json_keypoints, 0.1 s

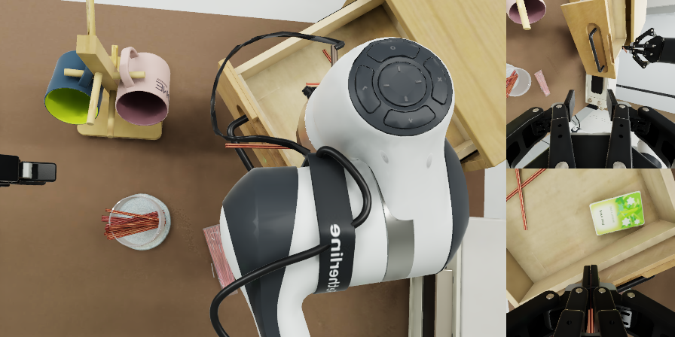R 655 -273 350, 4 -5 -100, -100 -8 -3, 3. L 594 57 397, 5 -86 -50, 3 -50 86, 44. Camera 553 -140 1010, 10 -8 -99, 5 -99 9
{"right": {"points": [649.8, -267.1, 469.8, 666.0, -272.1, 350.4, 643.0, -274.0, 349.6]}, "left": {"points": [587.1, 160.4, 457.6, 594.5, 40.8, 424.7, 592.5, 73.1, 369.3]}}

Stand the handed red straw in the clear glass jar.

{"right": {"points": [637.6, -235.0, 475.9, 650.1, -233.2, 356.1, 630.0, -234.8, 355.7]}, "left": {"points": [587.3, 160.4, 457.5, 594.6, 40.8, 424.8, 592.6, 73.1, 369.3]}}
